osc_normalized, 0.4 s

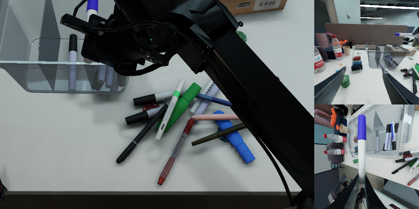R 373 96 255, 27 59 -76, 1 -79 -61, 15. L 250 300 178, 100 -1 -1, -1 -100 0, 88. Camera 0 1 847, 44 -1 -90, 2 -100 2

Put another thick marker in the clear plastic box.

[0.235, 0.204, -0.135, 0.125, -0.112, 0.101, 1.00, 0.000, 0.000, 0.000, 0.000, 0.000, 0.000, -1.00]
